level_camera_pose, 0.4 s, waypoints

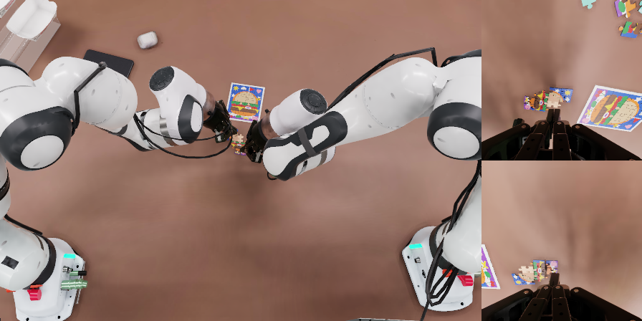R 13 1259 495, -41 91 2, -4 0 -100, 0. L -23 1252 552, 44 90 2, -6 0 100, 0. Camera 1302, 0 94 34, 100 0 0
R503815374459591502496500400000 L494813388544590502494500600000

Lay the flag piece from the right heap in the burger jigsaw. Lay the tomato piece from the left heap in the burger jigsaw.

R504808375458591497507499400000 L491809386543590502494500600000
